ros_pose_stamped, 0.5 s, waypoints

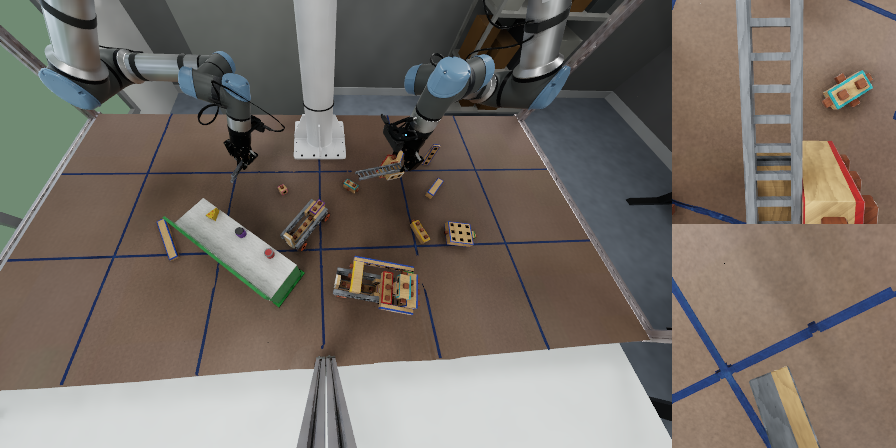R 257 -322 120, 17 -27 -95, 47 87 -16, 23. L 365 281 243, -7 -4 -100, -94 -34 8, 63. Camera 857 1 809, -41 7 -91, 6 100 5
right_pose: {position: {x: 0.2574, y: -0.3225, z: 0.1203}, orientation: {x: 0.229, y: 0.960, z: -0.111, w: 0.115}}
right_gripper: {position: 0.0228}
left_pose: {position: {x: 0.3654, y: 0.2814, z: 0.2435}, orientation: {x: 0.818, y: -0.574, z: -0.019, w: 0.037}}
left_gripper: {position: 0.0626}

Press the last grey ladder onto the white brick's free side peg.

right_pose: {position: {x: 0.2534, y: -0.3343, z: 0.1121}, orientation: {x: 0.215, y: 0.957, z: -0.169, w: 0.096}}
right_gripper: {position: 0.0004}
left_pose: {position: {x: 0.3731, y: 0.3189, z: 0.2398}, orientation: {x: 0.819, y: -0.574, z: -0.011, w: 0.019}}
left_gripper: {position: 0.0229}
